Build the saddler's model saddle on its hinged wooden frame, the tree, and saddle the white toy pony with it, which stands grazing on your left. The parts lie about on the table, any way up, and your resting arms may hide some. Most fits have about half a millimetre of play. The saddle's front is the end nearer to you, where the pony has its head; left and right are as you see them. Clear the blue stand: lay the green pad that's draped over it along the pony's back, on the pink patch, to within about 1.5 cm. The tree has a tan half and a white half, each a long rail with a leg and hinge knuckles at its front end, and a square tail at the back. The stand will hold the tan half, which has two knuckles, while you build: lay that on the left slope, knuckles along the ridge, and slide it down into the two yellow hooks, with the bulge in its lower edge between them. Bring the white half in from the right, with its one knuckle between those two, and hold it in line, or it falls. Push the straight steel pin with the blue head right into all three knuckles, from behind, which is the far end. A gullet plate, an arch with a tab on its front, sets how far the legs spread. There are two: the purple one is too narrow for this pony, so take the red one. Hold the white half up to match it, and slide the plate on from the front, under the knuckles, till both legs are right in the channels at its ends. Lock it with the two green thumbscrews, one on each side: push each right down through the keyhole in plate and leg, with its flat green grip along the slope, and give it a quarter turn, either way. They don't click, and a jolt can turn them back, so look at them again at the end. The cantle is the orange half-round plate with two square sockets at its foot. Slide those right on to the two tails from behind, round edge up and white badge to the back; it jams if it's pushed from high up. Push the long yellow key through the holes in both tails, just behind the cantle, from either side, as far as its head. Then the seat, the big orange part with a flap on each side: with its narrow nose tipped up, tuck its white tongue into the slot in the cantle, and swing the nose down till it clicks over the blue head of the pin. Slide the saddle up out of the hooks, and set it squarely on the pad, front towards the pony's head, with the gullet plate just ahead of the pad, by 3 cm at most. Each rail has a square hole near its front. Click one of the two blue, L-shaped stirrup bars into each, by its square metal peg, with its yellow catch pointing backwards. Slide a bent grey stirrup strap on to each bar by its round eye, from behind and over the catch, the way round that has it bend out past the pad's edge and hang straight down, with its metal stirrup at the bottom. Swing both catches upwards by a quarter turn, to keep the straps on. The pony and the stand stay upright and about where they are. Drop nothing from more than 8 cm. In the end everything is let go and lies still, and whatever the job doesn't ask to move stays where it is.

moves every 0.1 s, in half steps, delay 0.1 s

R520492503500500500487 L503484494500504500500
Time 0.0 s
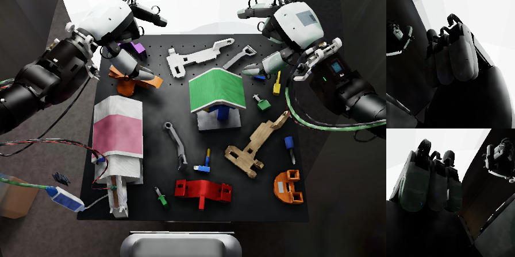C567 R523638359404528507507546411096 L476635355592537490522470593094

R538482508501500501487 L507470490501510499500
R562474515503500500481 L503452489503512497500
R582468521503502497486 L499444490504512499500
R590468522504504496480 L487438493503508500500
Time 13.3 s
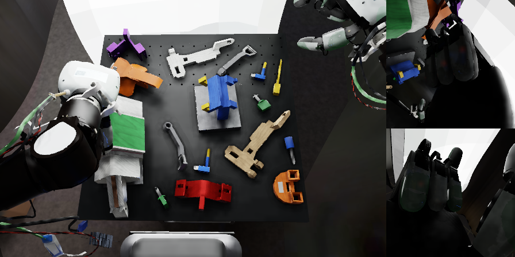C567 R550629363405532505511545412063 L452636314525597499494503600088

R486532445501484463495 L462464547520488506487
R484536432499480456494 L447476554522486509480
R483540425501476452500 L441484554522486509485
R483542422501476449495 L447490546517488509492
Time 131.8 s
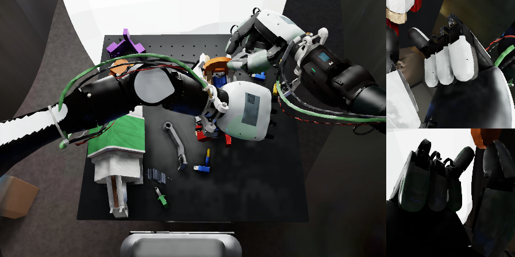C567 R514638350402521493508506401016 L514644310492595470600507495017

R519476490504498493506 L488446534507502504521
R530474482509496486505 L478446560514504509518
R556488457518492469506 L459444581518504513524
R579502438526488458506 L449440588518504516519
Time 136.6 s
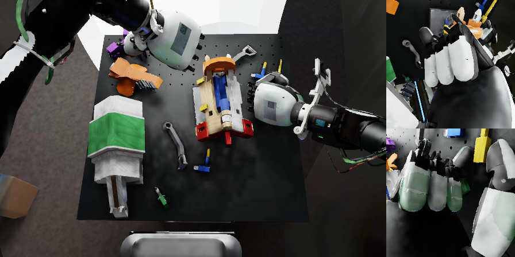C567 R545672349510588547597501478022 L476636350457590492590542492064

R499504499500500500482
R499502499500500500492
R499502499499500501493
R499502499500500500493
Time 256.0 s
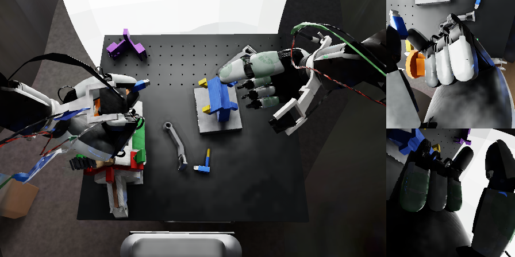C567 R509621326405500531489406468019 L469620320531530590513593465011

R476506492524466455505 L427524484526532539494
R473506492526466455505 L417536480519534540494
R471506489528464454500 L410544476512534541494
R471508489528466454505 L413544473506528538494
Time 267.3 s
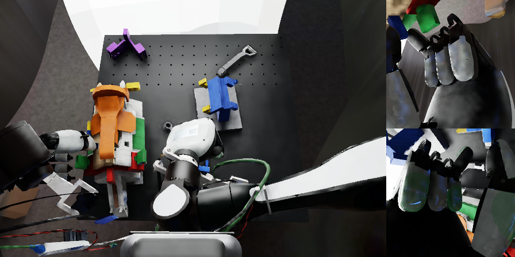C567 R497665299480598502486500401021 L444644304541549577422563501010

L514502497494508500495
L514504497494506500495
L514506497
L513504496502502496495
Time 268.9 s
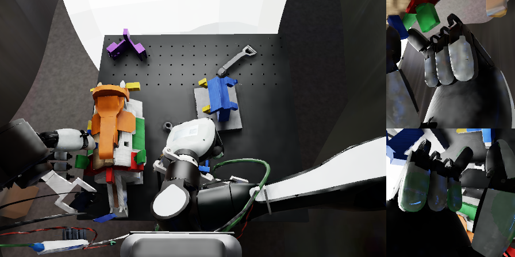C567 R497665299480598502486500401021 L443644305542549576422563502010

hold
L504500499
L504500499
hold
L507500496503502503495
L510500493507502507495
L514500492506502506495
L517502489
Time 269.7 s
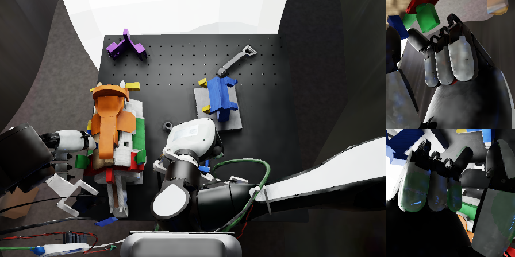C567 R497665299480598502486500401021 L443644305540548578421561503010

L514500495497504500495
L514500497497506500495
L514502497496506498495
L514504497
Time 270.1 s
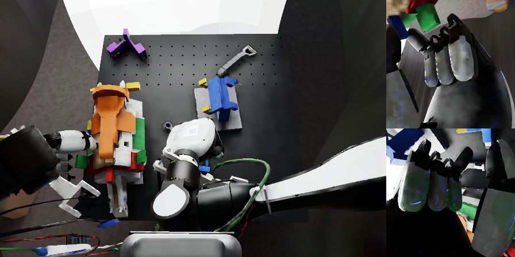C567 R497665299480598502486500401021 L444644305539549578420559503010

L513504496502502496495
L513502493506500494495
L514504495
L514506497
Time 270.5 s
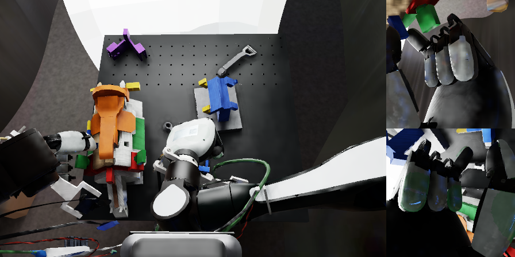C567 R497665299480598502486500401021 L443644304538547579420560503010

L516504499496506498495
L517504498492508500495
L516504496494506497495
L514504495499502496495
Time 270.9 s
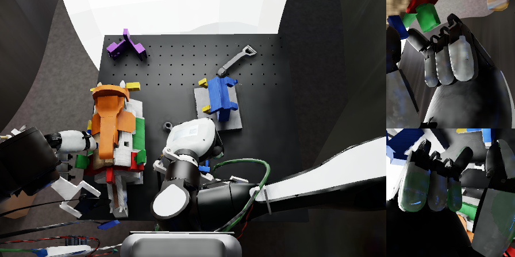C567 R497665299480598502486500401021 L443644305539548578419559504010

L509504497
L504502499
L504500499
L503500500
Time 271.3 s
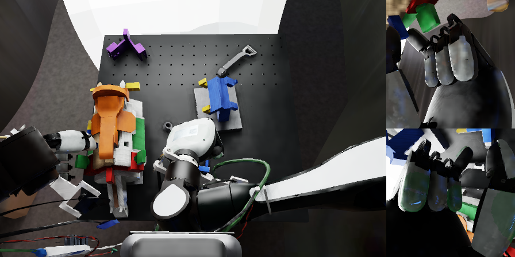C567 R497665299480598502486500401021 L443644305540548578420560504010

L500502500
hold
hold
hold
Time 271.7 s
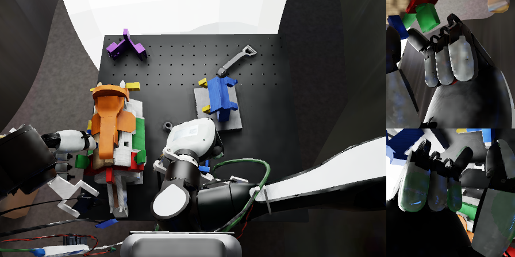C567 R497665299480598502486500401021 L443644305541548578421561504010

hold
R499514501501502499500 L501500499500502500516
R500528503501506499500 L501500499500502500516
R499536501 L501500499500500500511
R496534498 L496500501501498501506
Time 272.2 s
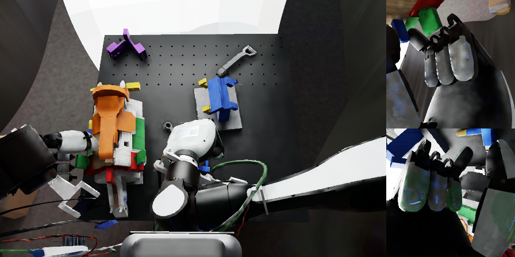C567 R497668299480598504484501401021 L445644304543548577422562505013

R494524497500498500496 L484492501501498504505
R494516497 L477486500501496504505
R497510497500498500494 L473480501501496499505
R500506500500500500495 L469476502503496492500
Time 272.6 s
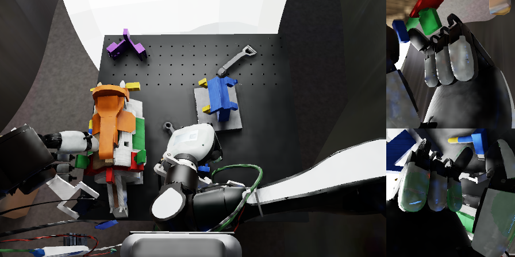C567 R497672299480598504484501401021 L445644304544548576422562506015

R500502500500500500482 L463472505503492489500
R500502500500500500483 L459470506503490489500
R501494501499500499493 L466480505504490493500
R501488501 L472490505504490499500
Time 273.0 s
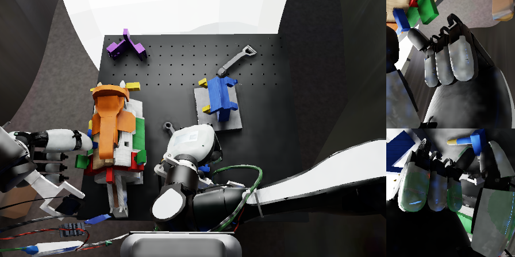C567 R497672299480598504484501401010 L443639303549544575428569507015

R501480501 L479498501501494504500
R500474503 L484498501501496504500
R498476504 L487498501
R500478503 L484500501
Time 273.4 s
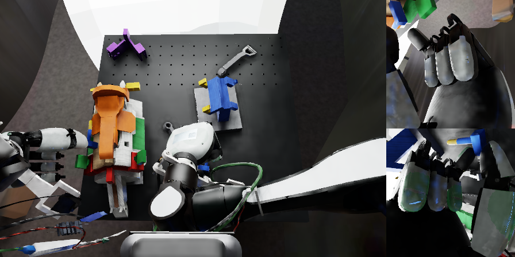C567 R496670299481598503484500401010 L441639303548543576428569506015

R499480501 L484500501500494503500
R500480500 L484500501500494503500
R499480501 L484498501501496504500
R500482503 L486498500
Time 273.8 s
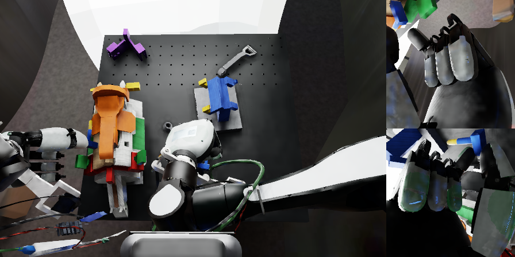C567 R496667299481598503484500401010 L441639304549543576428569507015

R500486503 L486500500501496504500
R501490501 L484500501500496503500
R500496500 L484500501498496504500
L484498501500494506500
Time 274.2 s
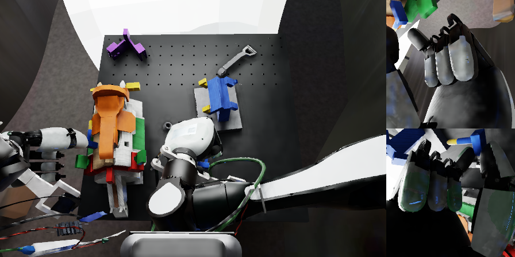C567 R496665299481598503484500401010 L441639304549543576429570507015

L484498501501494504500
L487498501
L487500501
L487500501
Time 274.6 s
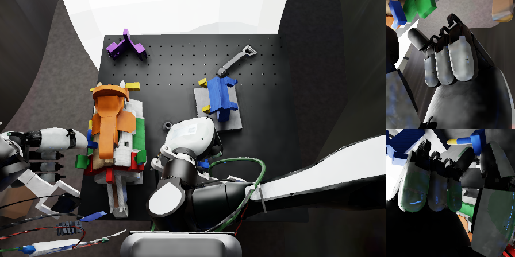C567 R496665299481598503484500401010 L441639304548543576428569506015

L484500501
L484498501
L484498501
L484500501
L486500500
L486500500
R497480506507490496496 L494490523506508506500
R494460511513478490496 L502482542514520509500
R495444524519470482496 L503468569521530513500
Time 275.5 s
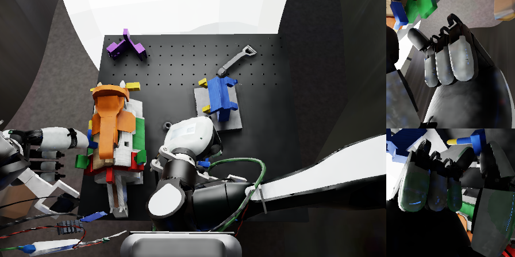C567 R497663300484599504488502401010 L442638305552542574428568512015

R502436534523466472496 L503462581524538519500
R507440551528466462496 L506450599528544523500
R509446564532468455496 L513442604526548525500
R498450582534472451496 L525436607525550526500
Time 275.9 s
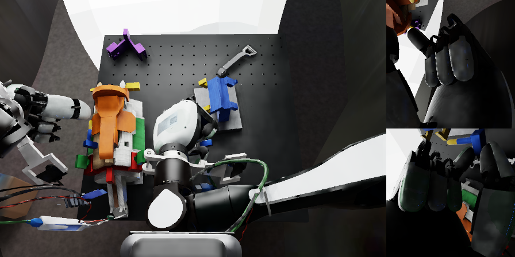C567 R498650308505598520516519403009 L444631320568541561429554545015

R490450593535476450496 L532434605523550530500
R474446603538476453496 L542432598522550532500
R460438605539474454496 L552430594519552532500
R461438598539476451496 L563428583516552531500
